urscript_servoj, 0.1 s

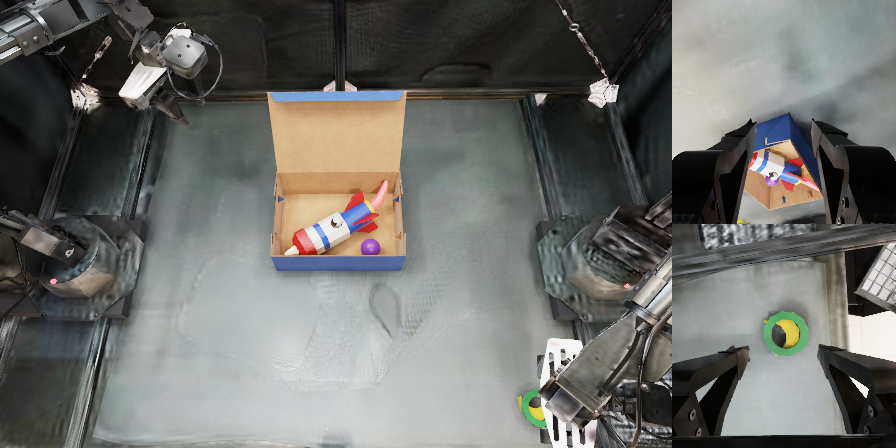R joints 51 -1 34 12 65 -127, -236 -323 84, -1 -25 -97, -99 14 -2, 60. L joints 59 -11 23 -20 76 88, 226 255 202, -14 -31 -94, 90 -43 0, 42. Camera -295 -15 828, 43 2 -90, 1 -100 -2
servoj([0.8823, -0.0108, 0.5981, 0.2097, 1.1264, -2.2244]) # right
rq_move(6) # right
servoj([1.0362, -0.1968, 0.3955, -0.3478, 1.3294, 1.5366]) # left
rq_move(79) # left

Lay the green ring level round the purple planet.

servoj([0.9138, 0.0035, 0.5809, 0.2204, 1.1224, -2.2438]) # right
rq_move(2) # right
rq_move(82) # left
